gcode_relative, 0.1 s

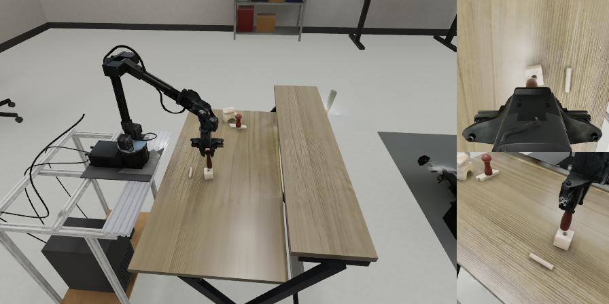R 272 -48 103, 0 0 -100, -100 -5 0, 17. Camera 399 -737 671, -7 77 -63, 100 8 -1

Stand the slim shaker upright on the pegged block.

G91 G1 X-0.6 Y-0.7 Z-2.3 A0.0 B0.0 C0.0 S0.0
